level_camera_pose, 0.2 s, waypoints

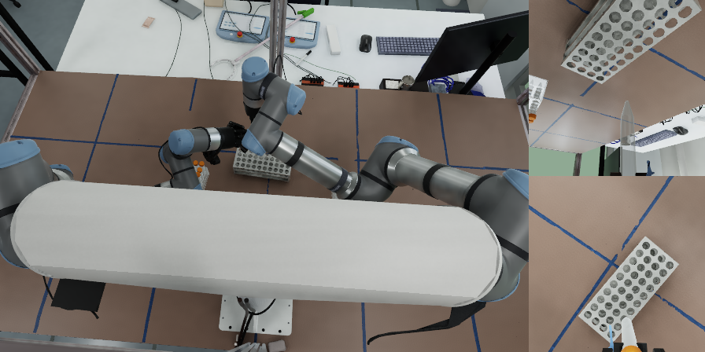R -24 1061 675, 0 100 0, 51 0 -86, 36. L -36 1101 668, 72 55 42, -50 0 86, 15. Camera 1394, 0 91 42, 100 0 0
R494765419500600500551500414036 L491775417572555542450500586015

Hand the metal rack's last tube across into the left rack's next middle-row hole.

L483779416572555543448500586000
